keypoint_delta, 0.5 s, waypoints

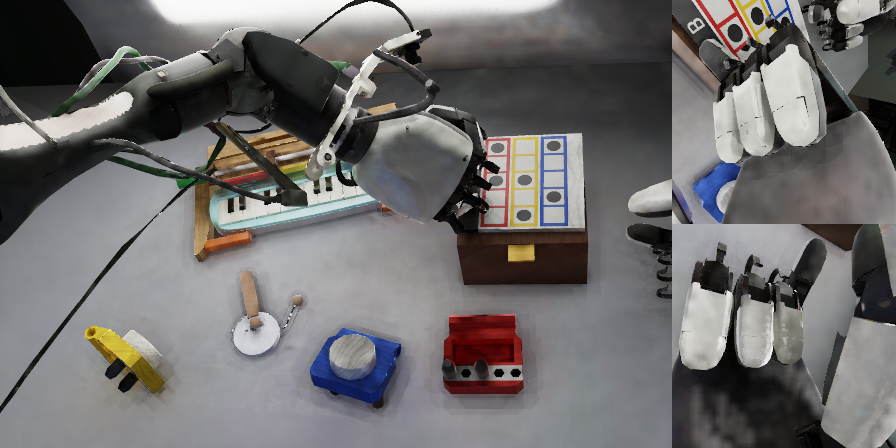R 144 643 462, -59 0 81, 0 -100 0, 24, tips 39 99 68, 42 49 74, 22 76 5, 36 77 -8, 48 76 -26. L -30 626 551, 1 95 32, 79 19 -59, 33, tips 37 -96 65, 37 -36 68, 23 -70 6, 37 -68 -8, 51 -65 -21. Camera 719, -18 77 61, 98 22 0

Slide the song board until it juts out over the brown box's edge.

R501500501498507499497493498t500500500i500500500 L489505501503501496493497504t500501500i500499500
